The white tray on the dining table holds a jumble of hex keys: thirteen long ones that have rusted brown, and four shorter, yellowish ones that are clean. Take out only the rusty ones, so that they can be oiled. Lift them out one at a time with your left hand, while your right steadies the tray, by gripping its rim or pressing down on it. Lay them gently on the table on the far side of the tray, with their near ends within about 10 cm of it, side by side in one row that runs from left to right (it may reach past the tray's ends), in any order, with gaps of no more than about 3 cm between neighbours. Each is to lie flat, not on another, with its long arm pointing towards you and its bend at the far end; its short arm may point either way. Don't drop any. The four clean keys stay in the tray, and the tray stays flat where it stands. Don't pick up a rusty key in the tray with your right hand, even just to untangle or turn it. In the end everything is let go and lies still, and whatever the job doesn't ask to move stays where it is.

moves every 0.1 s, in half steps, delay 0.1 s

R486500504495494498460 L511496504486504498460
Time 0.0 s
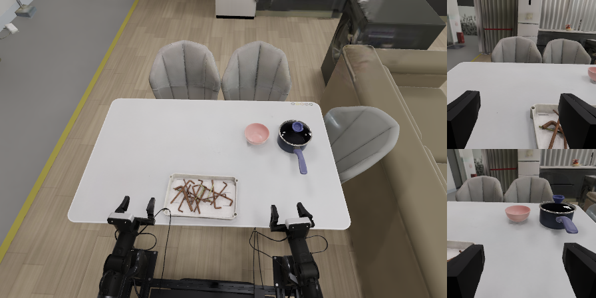C555 R554715331491514599600502509081 L419711338511507599599499489081

R476502509488486499460 L520494510470510497460
R466502512486482498460 L529486515460512494460
R463490515488480499460 L535464519462514494466
R459478517490480498472 L537460522462512494479
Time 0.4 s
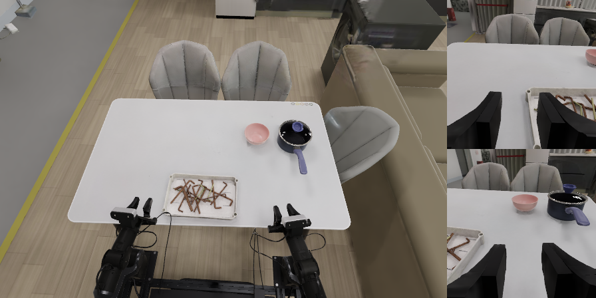C555 R550719331484523596599502516024 L421715339515526595599497485028

R458476519491480500491 L540462525462512494492
R457478520493480499500 L541468527461512496500
R457480520492480497500 L544472528461510496500
R454482519492480497500 L547476529462510498500
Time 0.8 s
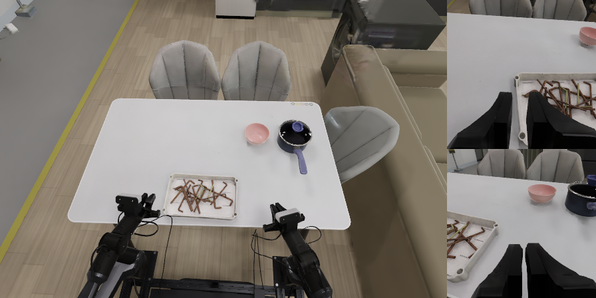C555 R543720333473533591596502528002 L427714342522549584598491480014

R452484520492480497500 L548478531460508499500
R449486519492480497500 L548484531461508503500
R449488519492480497500 L549488530460508505500
R447490518492480497500 L553494528461508507500
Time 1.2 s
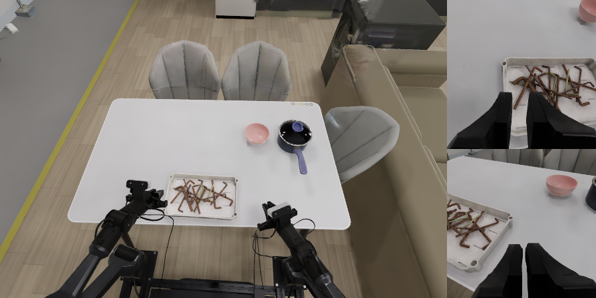C555 R536722334464542583592501539002 L435714346525569568597486478014

R446494516492480497500 L554496526462508509500
R443496516494480496500 L555502523463506511500
R442498514494480496500 L554506521461506512500
R442500512494480496500 L554510517462506513500
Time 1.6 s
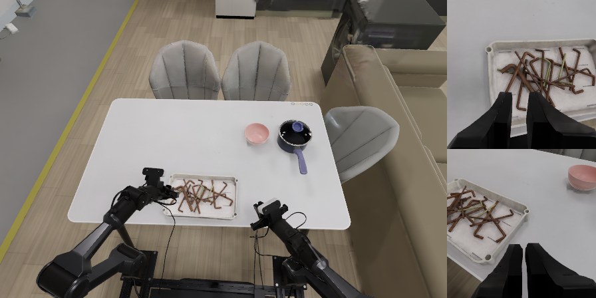C555 R528725335457551574587501549002 L444719350523585548596486478014

R439502511494480496500 L555512514461506516500
R437506507496480495500 L556518507462504518500
R436508505496478495500 L556520502462504518500
R440510504496480495500 L549520497465504519500
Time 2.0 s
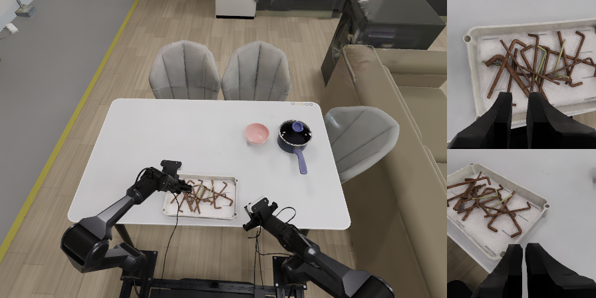C555 R519730335452559564580501559002 L454726354516595526597490477014

R446506503498482496500 L540514492469504519500
R453502504499486498500 L532506487475502516500
R468492506501492502500 L515488484485500509500
R474490506503494501500 L508484483486500509500
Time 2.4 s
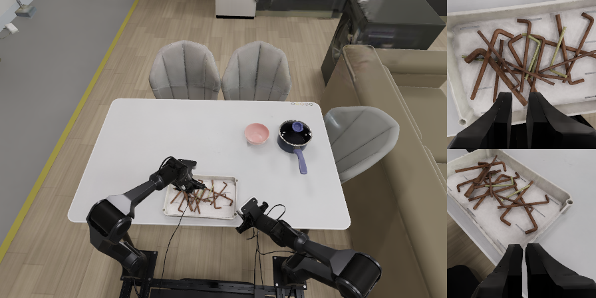C555 R512735333449565556574500567002 L462734355508599510597495476014

R476488505503494501500 L506482484488500508500
R474490506503494501500 L507482481487502510500
R476488505504496503500 L506478480489502510500
R478486506502496504500 L504474480489500510500
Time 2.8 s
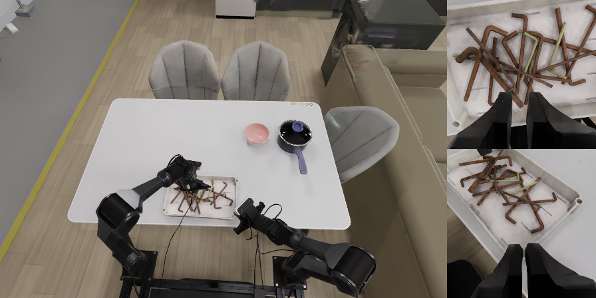C555 R510737333449568553572500570002 L464737355504600505597497475014

R478486506504496503500 L502474481490500507500
R479486508 L500474480490500507500
R478488506504496503500 L500472480491500509500
R484482508504498505500 L495466480492500506500
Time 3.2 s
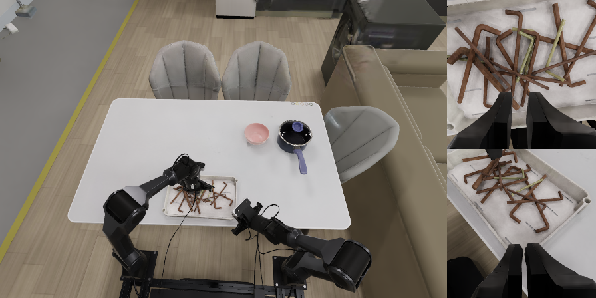C555 R508739332449569551570500571002 L467740355501600501597499475014

R486478509504498505500 L492460482494500505500
R489478510505500506500 L489458481
R489478510503500507500 L490456483
R492478511503500507500 L487456482
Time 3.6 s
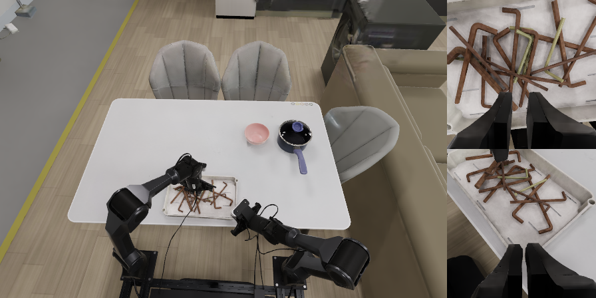C555 R507739332448569550569499572002 L467741355500600500597500475014

R492478511504502505500 L489456481
R495480509504502505500 L489462481
R499486507 L490472483
R499492503 L490486487
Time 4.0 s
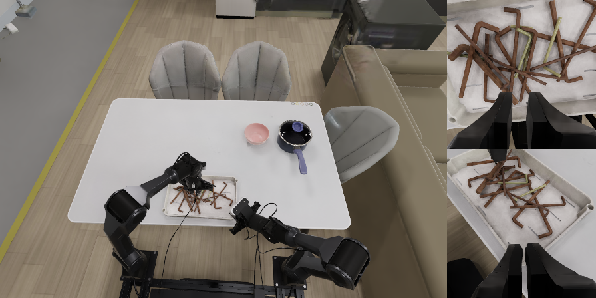C555 R506737333447568551569500572002 L467737354500600499597500475014

R498494501 L494494492
L496498495
hold
hold
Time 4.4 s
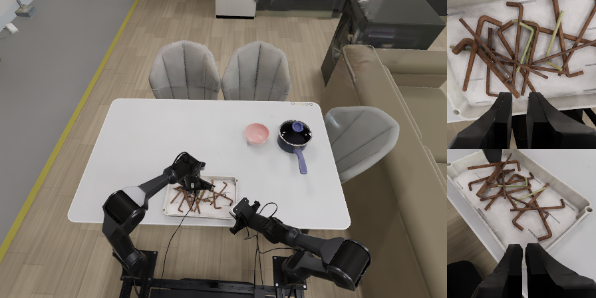C555 R506736333446567552569500572002 L466735353499600498597501475014

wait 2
R504514503498502496500 L494502511501516502506
R504526509496504495500 L488502521503530501506
R506540513492506493500 L485502525504544503500
R508544516492506493500 L482504524504550505500
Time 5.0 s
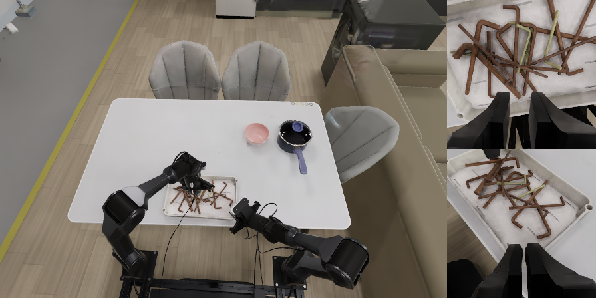C555 R506738333448568551570500571002 L466735354499600498594500466019

R506542517492506493500 L486504522503552505500
R506538517493506494500 L488506521503552505500
R501534513496504497500 L490506520503552505500
R501530506 L489508518501552506500
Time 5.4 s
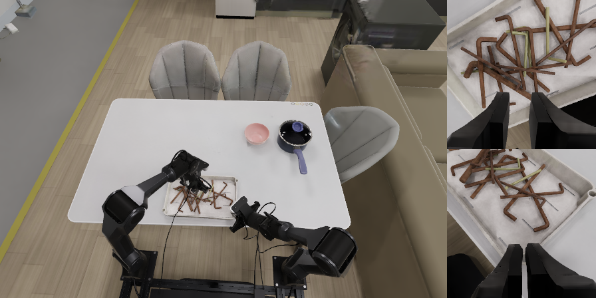C555 R507745336453573549572500569002 L464734356498600500581502442019

R499522503 L489508518502552508500
R502520499 L489508518502552508500
R506520495 L487508519502552508500
R508522494 L487508519501552506500
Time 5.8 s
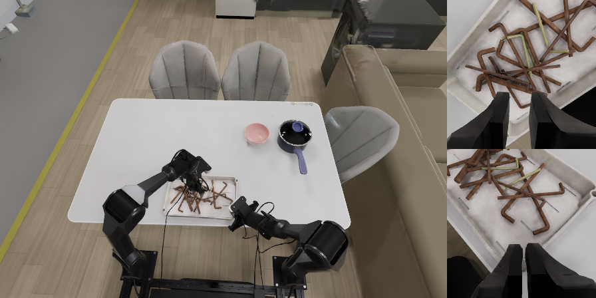C555 R506747337453572550573500569002 L463734358496600502562504421019

R507520492 L487508519501552506500
R507520492 L490508520502552508500
R507516492 L490508520502552508500
R507514492 L490508520502552508500
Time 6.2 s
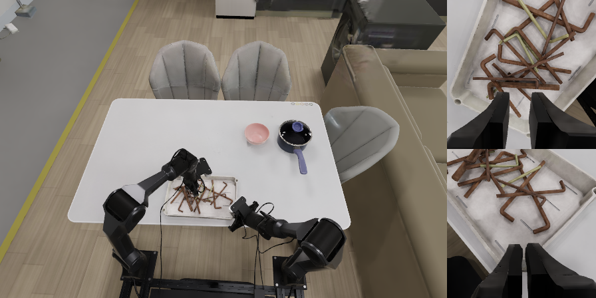C555 R506748337453572551573500569002 L462734360494600503537505407019

R507512492 L490508520500552509500
R507512492 L490508522500552509500
R507512492 L490510520500552509500
R507512492 L488510521500552509500
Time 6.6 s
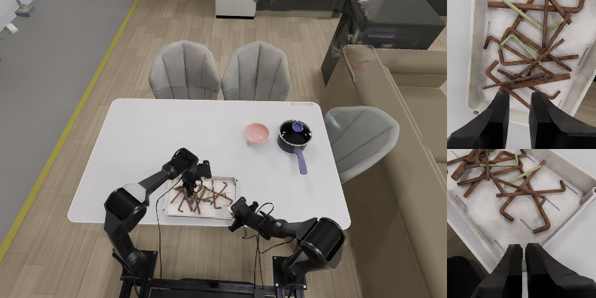C555 R507749337453572551573500569002 L461735362492600505509505401019

R506508493 L490510520498552510500
R505504496 L490510520498552510500
L490512520498552510500
L489512518498552510500
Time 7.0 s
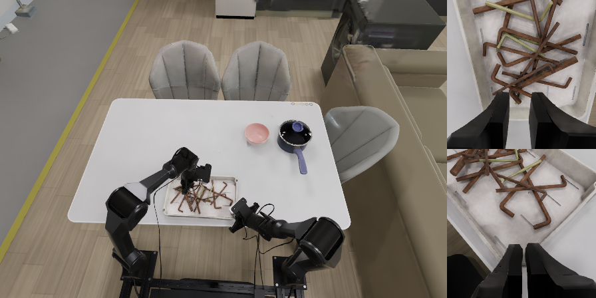C555 R507750336453573550573500569002 L459735363490599506481504402019

L489514518496552511500
L490514520496552511500
L491516519496552511500
L491516518496552511500
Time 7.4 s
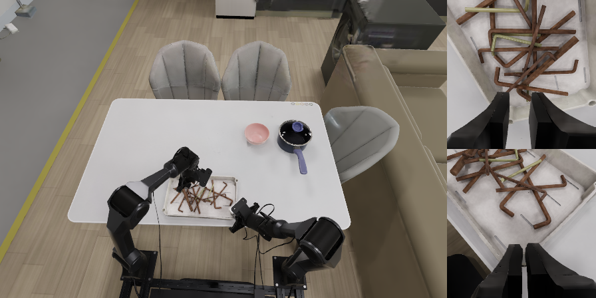C555 R507750336453573550573500569002 L458737365487599506454500411019

L492516515493552510500
L492516517493552510500
L492518515493550510500
L492518515493550512500
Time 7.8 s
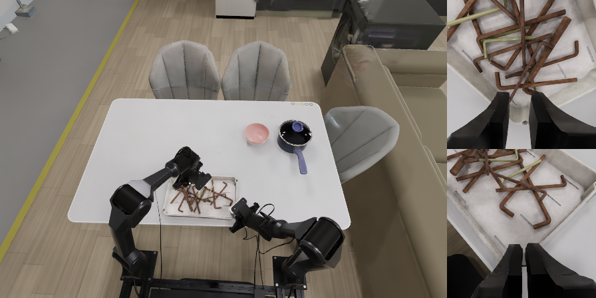C555 R507750336453573550573500569002 L457738366485599506432494427019

L491522513493550512500
L491526513490552511500
L492528511491538509500
L494526507493524508500
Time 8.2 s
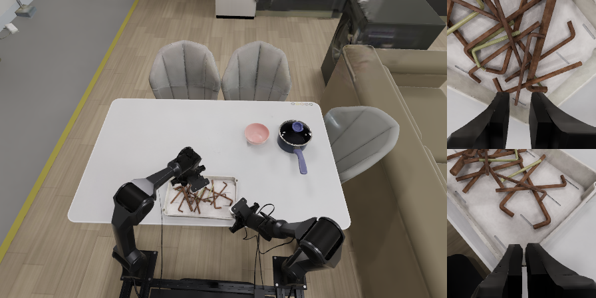C555 R507750336453573550573500569002 L457741367482598505416487448019

L494524507494512507500
L494522507496508506500
L494522507495508504500
L494520505495508504500
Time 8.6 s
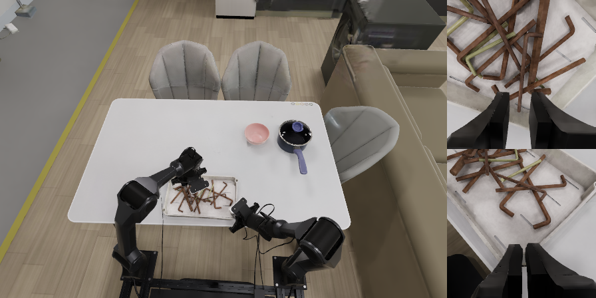C555 R507750336453573550573500569002 L457745367480598503413484454019

L494514505497506504500
L494510505
L494506505
L494504505
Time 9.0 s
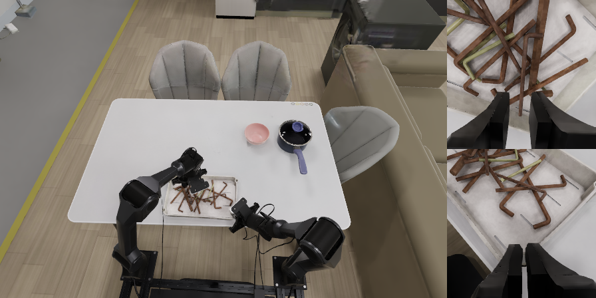C555 R507750336453573550573500569002 L457746367480598502412483456019

L493504503
L493504503
L493504503
L495504503
L496502502
hold
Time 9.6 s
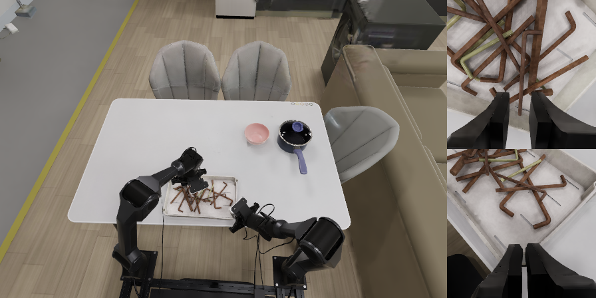C555 R507750336453573550573500569002 L456747368479598502412482457019

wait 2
R500504500 L497512499496500502500
R500504500 L495520498495500503500
R500504500 L496520500
R498504501 L497518499496500502500
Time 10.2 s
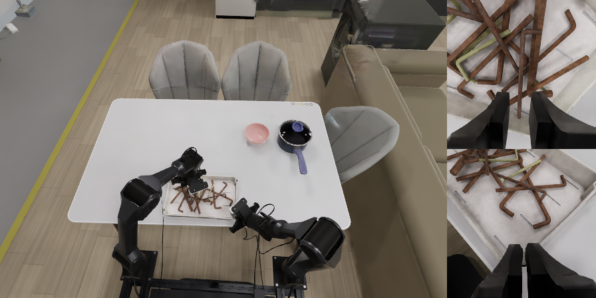C555 R507750336453573550573500569002 L455749368478598500412480457019

R498504501 L497518499496500502500
R498504501 L496516497495500503500
R500504500 L496518497
L496516497495498503500
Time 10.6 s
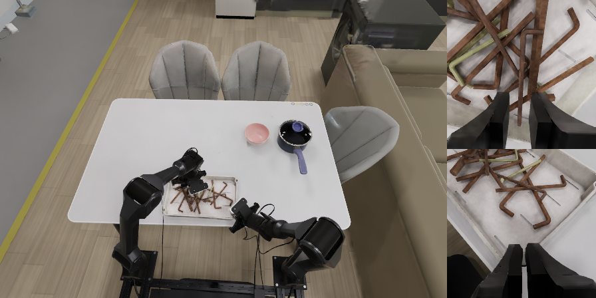C555 R507750336453573550573500569002 L455751368477597499412478458019

L496510497
L499508498
L499506498
L499504498
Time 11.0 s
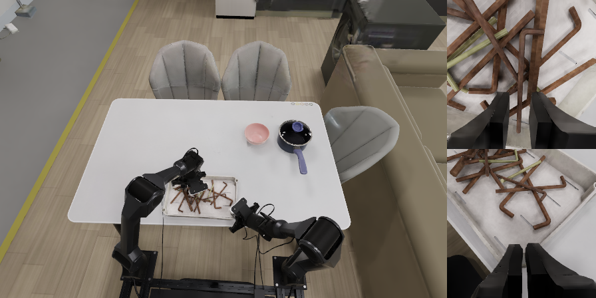C555 R507750336453572550573500569002 L454754368476597497412477458019

hold
hold
L500500496
L500500496
L498500496
L498500496
L500500496
L500500496
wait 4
L498500496498500501481
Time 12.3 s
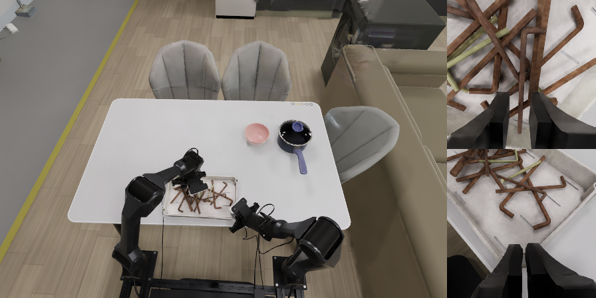C555 R507750336453572550573500569002 L454754368476597497412477458019

L499500498498500501481
L499500498498500501494
hold
hold
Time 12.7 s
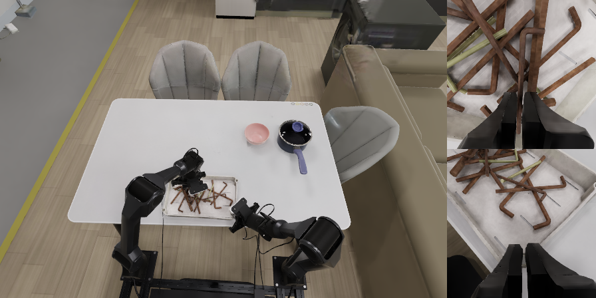C555 R507750336453572550573500569002 L454754368476597496412476458005

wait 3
L501490502
L501478502504500498496
L501464502507500497496
L502450504512502492496
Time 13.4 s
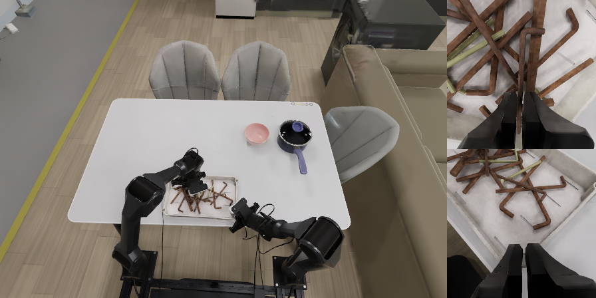C555 R507750336453572550573500569002 L454753368475597496413476458005

L502458504510502493496
L500474500505502497496
L499490498
L497494499
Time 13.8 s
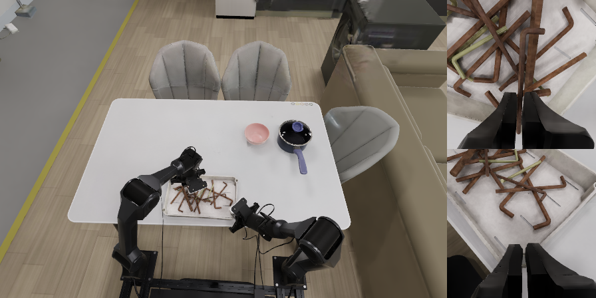C555 R507750336453572550573500569002 L454748368478598500412480457005

L498494501
L498494501
L500494500
L500496500
hold
